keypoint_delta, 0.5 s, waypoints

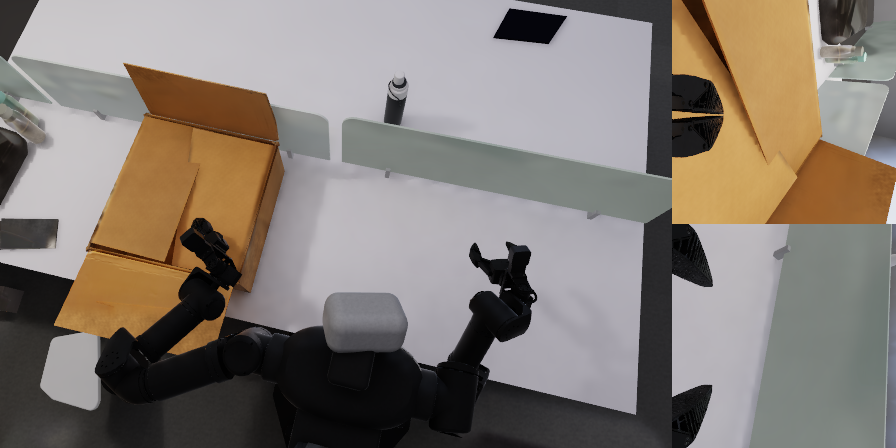R 436 1387 375, -5 60 80, 100 3 3, 92. L -458 1338 431, -51 46 73, 76 -16 63, 0. Camera 1624, -2 95 30, 100 3 0

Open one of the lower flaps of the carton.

L481525455477508481481508476
